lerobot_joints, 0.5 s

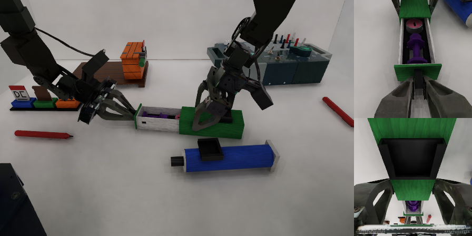R joints 34 24 36 55 21 82, 284 -17 30, 6 42 -91, -99 14 0, 57. L joints 6 43 31 -71 67 164, 305 145 26, -11 -87 -48, -99 12 0, 9. Camera -111 29 324, 80 1 -60, 0 -100 -1
{"right_j1.pos": 34.2, "right_j2.pos": 24.2, "right_j3.pos": 35.9, "right_j4.pos": 54.6, "right_j5.pos": 20.7, "right_j6.pos": 82.4, "right_grip.pos": 85, "left_j1.pos": 5.6, "left_j2.pos": 43.4, "left_j3.pos": 31.2, "left_j4.pos": -70.6, "left_j5.pos": 66.5, "left_j6.pos": 163.8, "left_grip.pos": 13}

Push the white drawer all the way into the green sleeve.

{"right_j1.pos": 34.6, "right_j2.pos": 24.3, "right_j3.pos": 35.9, "right_j4.pos": 54.3, "right_j5.pos": 20.7, "right_j6.pos": 82.9, "right_grip.pos": 67, "left_j1.pos": 2.7, "left_j2.pos": 43.2, "left_j3.pos": 31.9, "left_j4.pos": -73.4, "left_j5.pos": 65.7, "left_j6.pos": 164.2, "left_grip.pos": 0}
